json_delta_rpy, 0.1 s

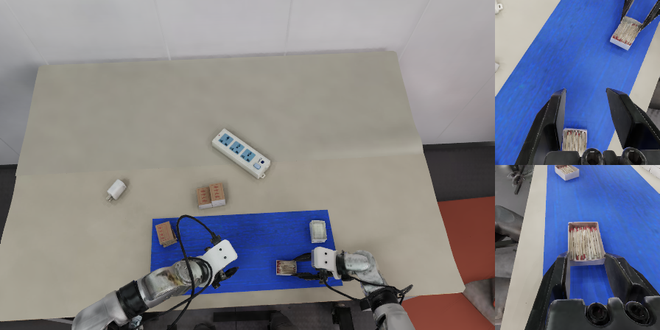R 258 -113 22, 4 88 -47, 100 -5 -1, 32. L 262 49 85, 37 -57 -73, -86 -51 -4, 39. Camera 60 19 1020, 44 -1 -90, 0 -100 1

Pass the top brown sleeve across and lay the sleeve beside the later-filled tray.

{"right": {"position": {"x": 0.1, "y": 0.3, "z": -1.3}, "rotation": {"roll": 0.0, "pitch": 0.0, "yaw": -0.3}, "grip": 0.40}, "left": {"position": {"x": 2.0, "y": 9.3, "z": -0.4}, "rotation": {"roll": -0.1, "pitch": -0.2, "yaw": 4.1}, "grip": 0.62}}
